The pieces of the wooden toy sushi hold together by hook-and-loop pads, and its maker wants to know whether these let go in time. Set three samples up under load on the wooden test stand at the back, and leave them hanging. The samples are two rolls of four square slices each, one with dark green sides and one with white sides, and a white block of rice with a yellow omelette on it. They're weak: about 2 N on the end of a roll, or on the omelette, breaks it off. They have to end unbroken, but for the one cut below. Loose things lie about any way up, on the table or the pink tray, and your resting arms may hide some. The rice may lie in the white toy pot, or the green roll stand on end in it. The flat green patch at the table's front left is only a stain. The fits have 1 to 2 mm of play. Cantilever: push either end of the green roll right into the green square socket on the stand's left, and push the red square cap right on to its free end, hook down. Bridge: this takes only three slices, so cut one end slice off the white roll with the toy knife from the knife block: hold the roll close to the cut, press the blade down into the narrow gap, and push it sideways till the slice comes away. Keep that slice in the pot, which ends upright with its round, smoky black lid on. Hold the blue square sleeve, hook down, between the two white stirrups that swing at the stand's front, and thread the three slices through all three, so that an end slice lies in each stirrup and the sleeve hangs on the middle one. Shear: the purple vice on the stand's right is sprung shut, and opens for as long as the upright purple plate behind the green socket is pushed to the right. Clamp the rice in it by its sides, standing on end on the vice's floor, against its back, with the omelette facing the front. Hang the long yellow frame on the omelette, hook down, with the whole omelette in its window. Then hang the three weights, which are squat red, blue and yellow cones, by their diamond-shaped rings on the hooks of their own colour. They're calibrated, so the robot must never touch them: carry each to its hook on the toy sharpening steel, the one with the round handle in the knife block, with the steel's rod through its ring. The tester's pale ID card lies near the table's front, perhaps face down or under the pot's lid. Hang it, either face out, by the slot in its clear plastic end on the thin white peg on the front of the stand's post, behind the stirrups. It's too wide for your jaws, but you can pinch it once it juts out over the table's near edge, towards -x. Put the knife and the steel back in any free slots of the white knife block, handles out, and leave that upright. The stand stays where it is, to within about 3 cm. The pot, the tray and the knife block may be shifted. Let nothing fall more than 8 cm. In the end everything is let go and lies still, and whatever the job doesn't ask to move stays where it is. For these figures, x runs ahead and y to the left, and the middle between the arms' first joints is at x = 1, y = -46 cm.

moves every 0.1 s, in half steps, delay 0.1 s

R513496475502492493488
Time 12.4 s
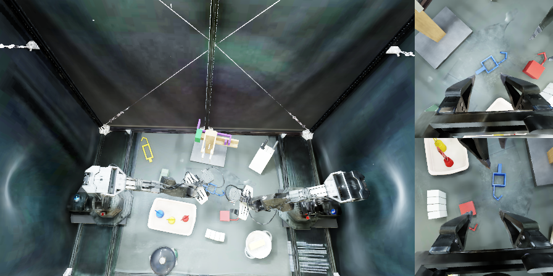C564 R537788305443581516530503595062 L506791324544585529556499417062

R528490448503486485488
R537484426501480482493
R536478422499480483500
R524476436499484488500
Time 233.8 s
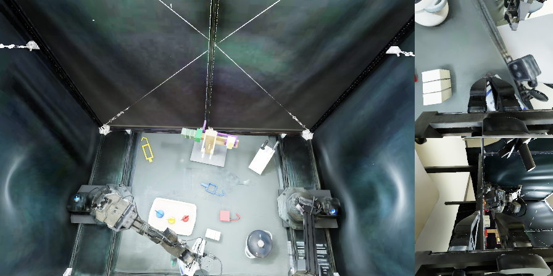C564 R531805207408501540499400501027 L511806241554581478462500408000

L546512518
L545512516501494504500
L500500500500500500500
L500500500
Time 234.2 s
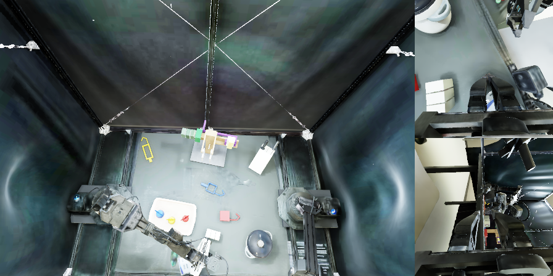C564 R531805207408501540499400501027 L516806241554581478462500407000

L486500505
L488500507
L491500504
L495500504
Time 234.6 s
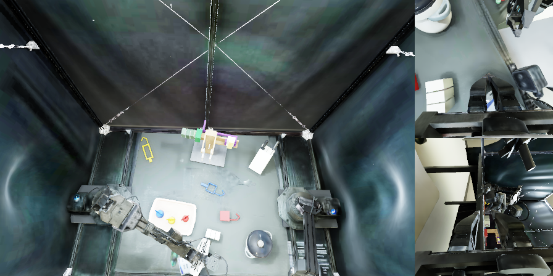C564 R531805207408501540499400501027 L516806241554581478462500407000

L497500502
L497500502
L495500504
L495500504
L495502504
L497500502
L497500502
hold
hold
hold
L498502501
L500502500
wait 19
L494484499500502497540
L489470499500502497540
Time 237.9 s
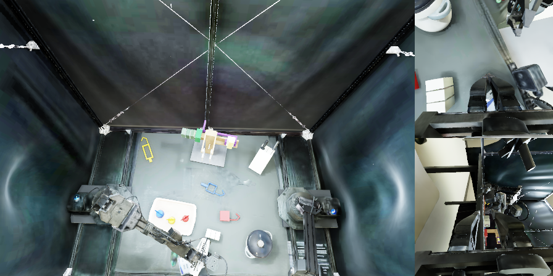C564 R531805207408501540499400501027 L515806241554581478463500407006

L470466500502506503540
L456460498504510505530
L442462497504516509518
L432468500506520511507
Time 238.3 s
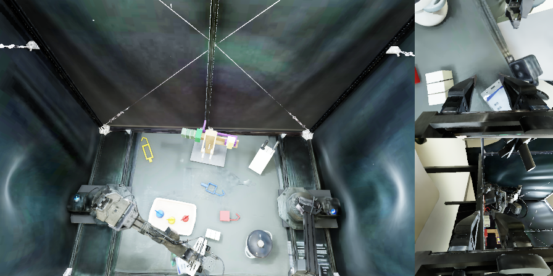C564 R531805207408501540499400501027 L509806242549585479459501409058

L426476502507520512500
L424478503508520514500
L429478499507520515500
L437478500506518511500
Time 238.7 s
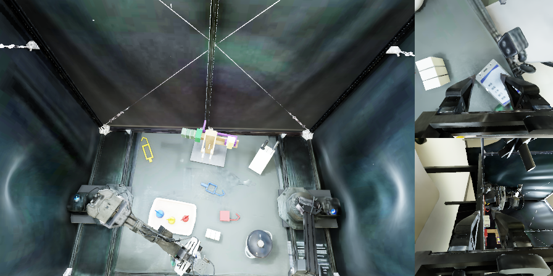C564 R531805207408501540499400501027 L496805242537590479448501415061

L453480501503514508500
L460482500502512506500
L467482500501510504500
L473482501501510502500
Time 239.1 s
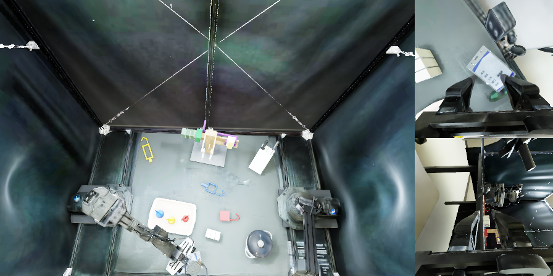C564 R531805207408501540499400501027 L487805243528594480441500419061

L480482500501508502500
L484482499500506500500
L486482498500506500500
L484484499500506500500
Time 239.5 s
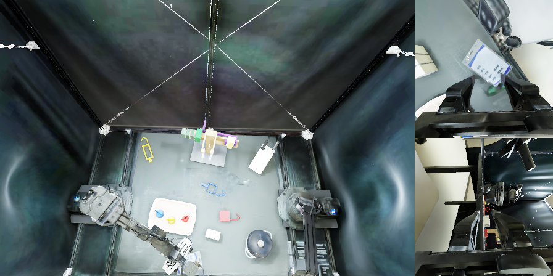C564 R531805207408501540499400501027 L483805243524595480438499421061

L484484499500506500500
L487484500502506499500
L494482499
L499484498
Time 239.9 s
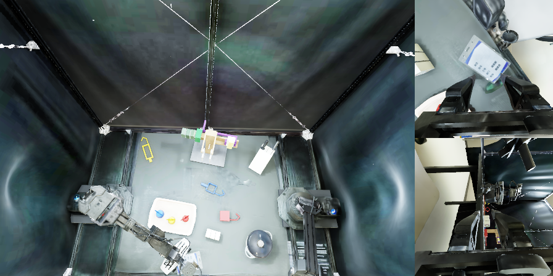C564 R531805207408501540499400501027 L480805243522596481436499423061

L500484500
L503484500
L503484500
L504484499
L504484499
L504484499
L504484499
L504484499
L503488500
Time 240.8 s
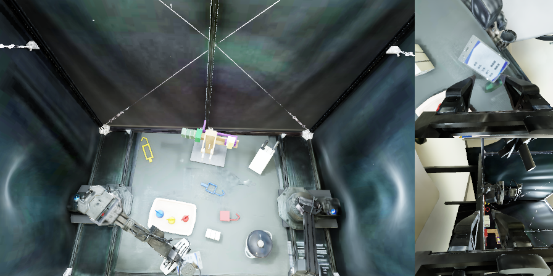C564 R531805207408501540499400501027 L480804243522596481436500423061

L500492500
L500496500
L500498500
hold
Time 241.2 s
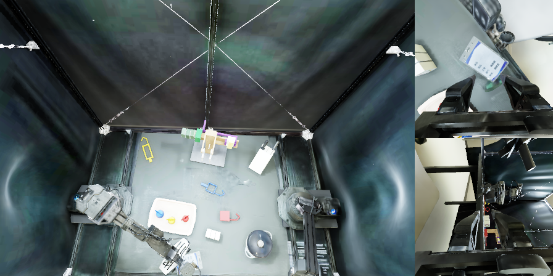C564 R531805207408501540499400501027 L480803243523595481436500423061

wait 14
L489508499498506501500
L478516497498512501500
L479518499500510500500
L484520499
L493518500
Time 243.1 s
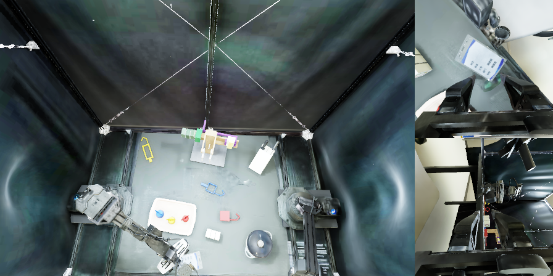C564 R531805207408501540499400501027 L478804243522595479431500427061

L495522504
L498520501
L501522502
L506520498
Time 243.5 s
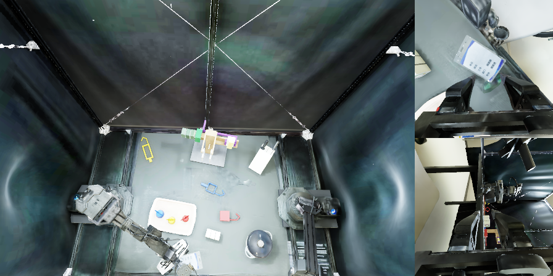C564 R531805207408501540499400501027 L478805242523595478431500428061

L512516496
L520514500498500501500
L524512505
L526512511
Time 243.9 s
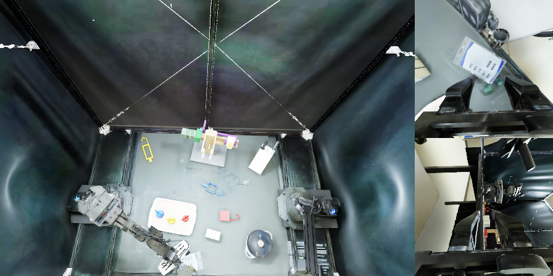C564 R531805207408501540499400501027 L480806241523595478430500429061

L529514515
L531512517500496500500
L531512517
L524514515
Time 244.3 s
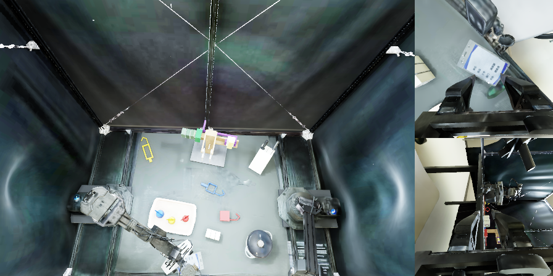C564 R531805207408501540499400501027 L483806242524594477430500429061

L523512513
L521514514
L523512513498498501500
L521514514
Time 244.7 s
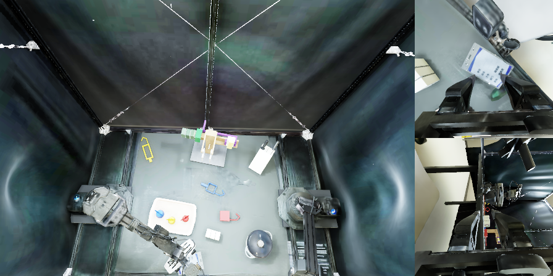C564 R531805207408501540499400501027 L486806242524594476430501429061

L525512516
L522512516
L514514512
L509514511
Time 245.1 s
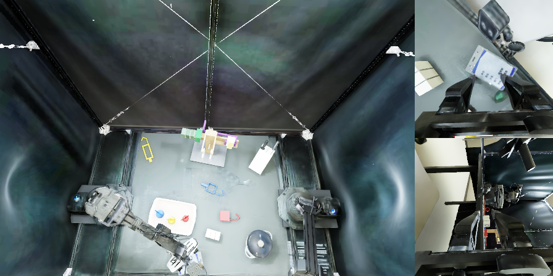C564 R531805207408501540499400501027 L489806243525594476429500429061

L507512510
L506514511
L507512510
L506512511
L506514511
L506514511
L506512511
L506512511
L506512511
L504512509
L500512510
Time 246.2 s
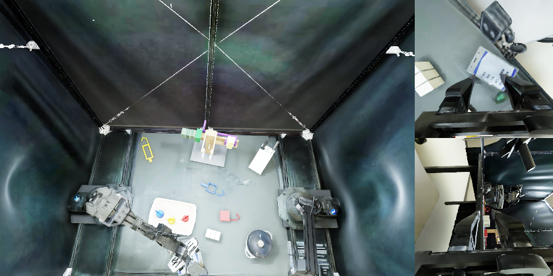C564 R531805207408501540499400501027 L490806243525594475430500429061

L499510508
L499510508
L499510508
L499510508
L499510508
L499510508
L499510508
L499510508
L499510508
L499510508
L499510508
L499510508
L499510508
L499510508
L499496508
L499480508
L489476506500498500500
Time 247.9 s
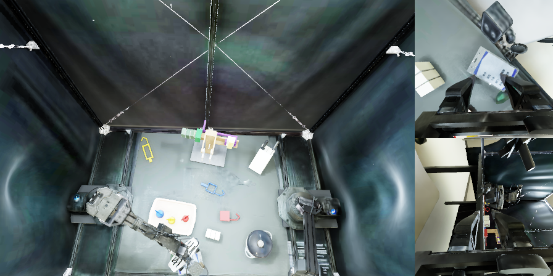C564 R531805207408501540499400501027 L490806243524594476430500429061

L481472502
L462476494495498494500
L450484491493500490500
L459488486494502492500
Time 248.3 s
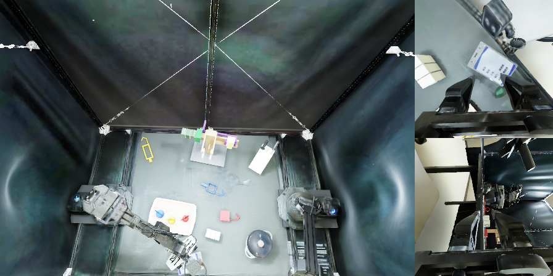C564 R531805207408501540499400501027 L487804245525594476431500427061

L462492484494502495500
L463494488494500495500
L463494488495502494500
L473498488496502495500
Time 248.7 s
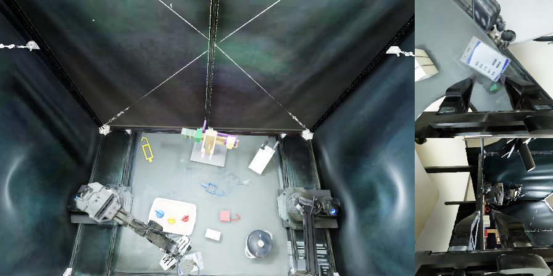C564 R531805207408501540499400501027 L481804244528592473431500427061

L481504489
L488502491
L491506492
L490512493
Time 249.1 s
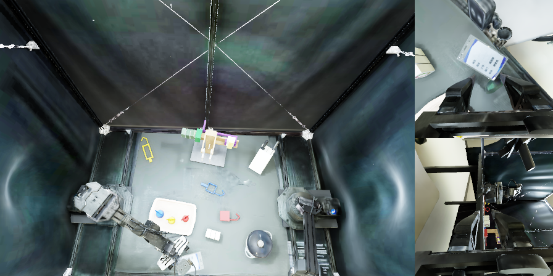C564 R531805207408501540499400501027 L480805244530591472431500428061

L490512493
L488516494
L486520495
L486516495
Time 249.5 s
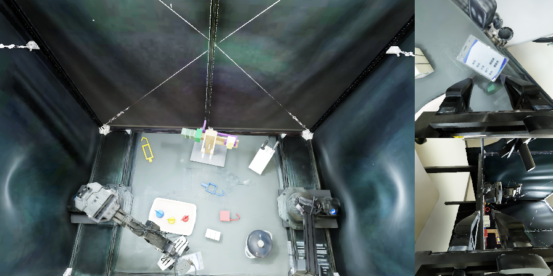C564 R531805207408501540499400501027 L480806244530591472432500427061

L486512495
L485512497
L485512497
L485512497
L485512497
L485512497
L485512497
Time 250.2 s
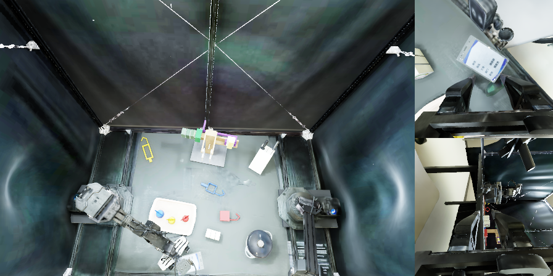C564 R531805207408501540499400501027 L480806243531591471432500427061

L485512497
L485512497
L485512497
L485510497
L485510497
L485510497
L485510497
L485510497
L486510498
L493510498
L500510497
L509510498
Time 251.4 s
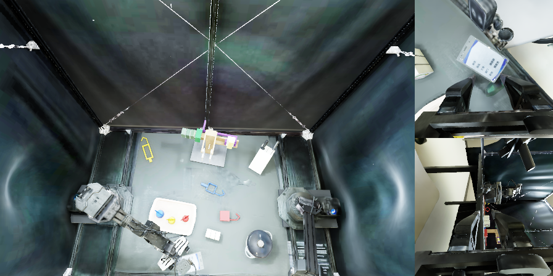C564 R531805207408501540499400501027 L481806243531591471432500427061

L514510502
L518510504
L522510509
L526510511
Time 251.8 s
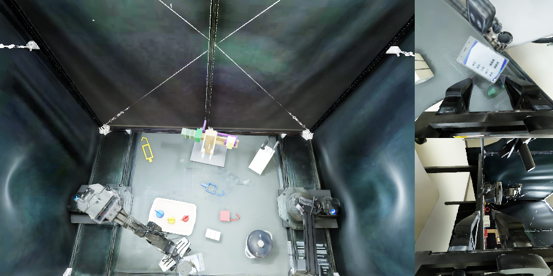C564 R531805207408501540499400501027 L482806242530591471430500429061

L527510512
L529508515
L527510515
L520510513
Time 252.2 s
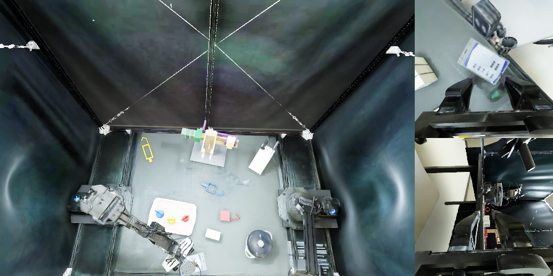C564 R531805207408501540499400501027 L486806242530591471430500429062

L521510514
L521510514
L523508513
L521508514
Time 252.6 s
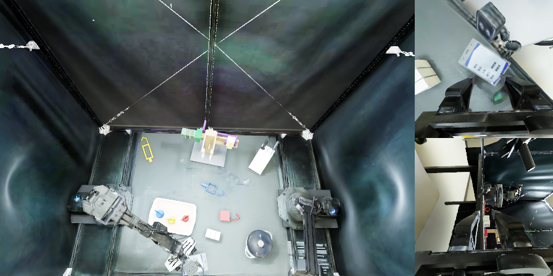C564 R531805207408501540499400501027 L488806242530591471430500429062

L524508515
L521508514
L514508515
L510508513
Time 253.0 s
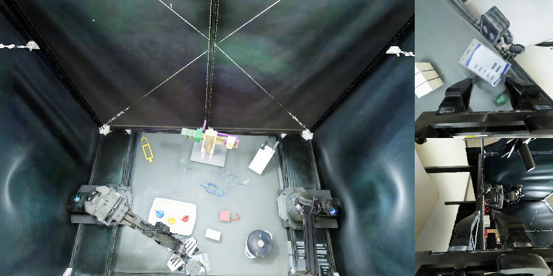C564 R531805207408501540499400501027 L490806242530591471430500429062

L508508514
L508508514
L508508514
L505508514
L505508514
L505508514
L505508514
L505508514
L505508514
L505508514
L505508514
L514508515
L522508516
L531508517
L532508518
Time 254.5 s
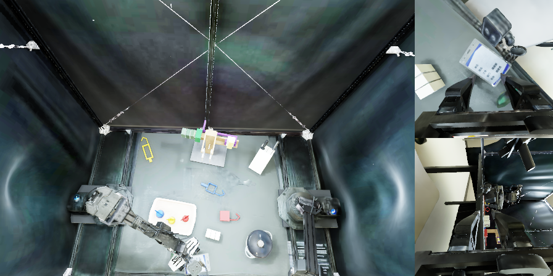C564 R531805207408501540499400501027 L492806242530591471430500429062

L532508518
L532508518
L533508520
L531508521
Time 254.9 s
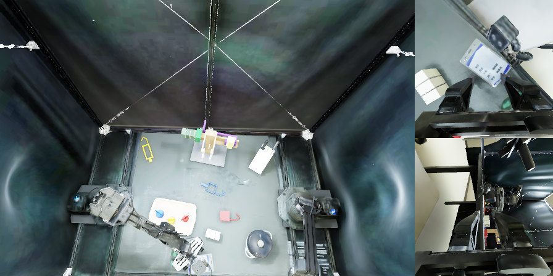C564 R531805207408501540499400501027 L496806243530591471430500429062

L531506521
L531508521
L532508518
L532508516
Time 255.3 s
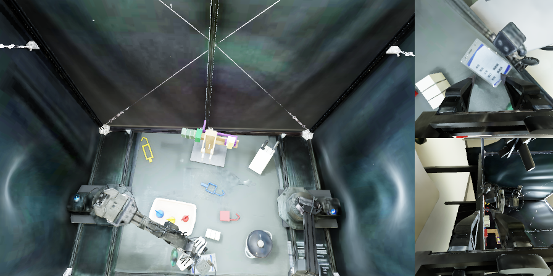C564 R531805207408501540499400501027 L501806243530591471430500429062

L531508514500498500500
L530508512
L531508514
L530508512500498500500
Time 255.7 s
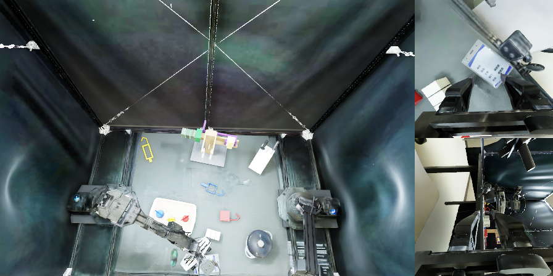C564 R531805207408501540499400501027 L505806243530591470430499429062

L530508512
L530506512500498497500
L530508512
L530508510
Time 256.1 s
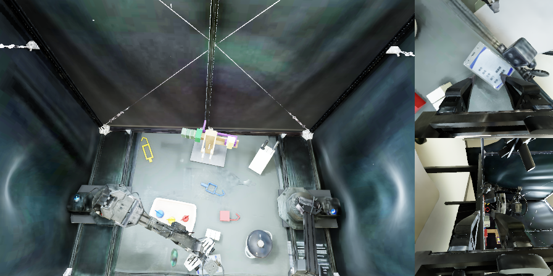C564 R531805207408501540499400501027 L509806242531590469430500428062

L531506511499498498500
L530508512
L530508512
L531508514
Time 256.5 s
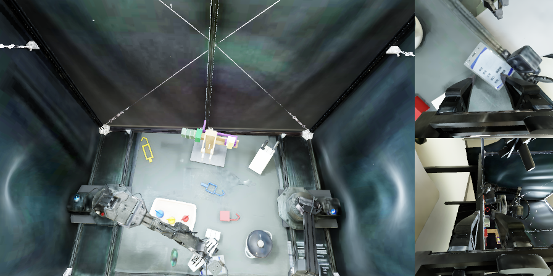C564 R531805207408501540499400501027 L513806241532589468430499428062

L529508515500498500500
L529508515
L521508517
L519508515502498499500
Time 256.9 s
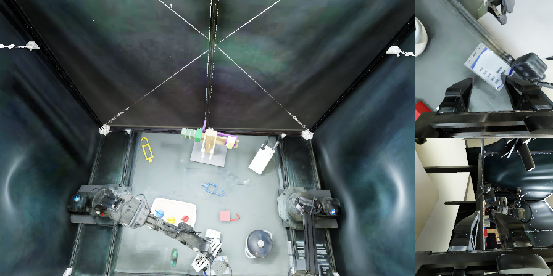C564 R531805207408501540499400501027 L517806241532589467430499428062

L521510517
L522508519
L522508519500498500500
L522508519
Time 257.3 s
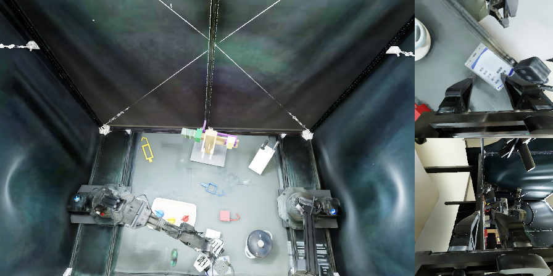C564 R531805207408501540499400501027 L520806241533588467430499428062

L519508518500498500500
L515508519
L511508517
L506510518
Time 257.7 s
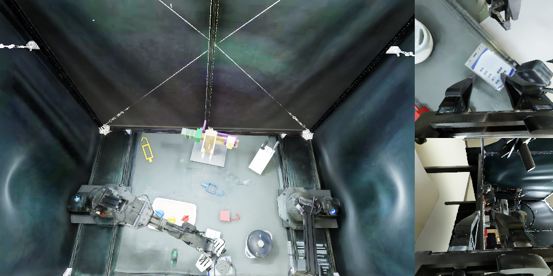C564 R531805207408501540499400501027 L522806240534588466430499428062

L506508518
L506508518
L506508518
L506508518
L506508518
L506508518
L506508518
L506508518
L506508518
L506508518
L506508518
L506508518
L506508518
L506508518
L506508518
L506508518
L506508518
L506508518
L506508518
L506508518
L506508518
L506508518
L506508518
L506508518
L506508518
L506508518
L506508518
L506508518
L506508518
L506508518
L515508519
L523508517502498499500
L529508518
